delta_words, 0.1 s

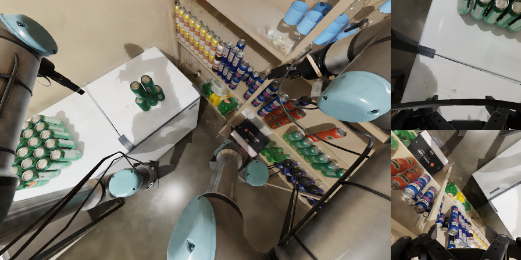R 342 347 316, -3 89 46, -100 0 -6, 88. L -553 465 328, 0 100 0, -86 0 50, 87. Camera 768, 3 96 27, 100 -3 0

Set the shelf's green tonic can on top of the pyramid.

L left 9 up 2 near 7 ccw 1 open 1
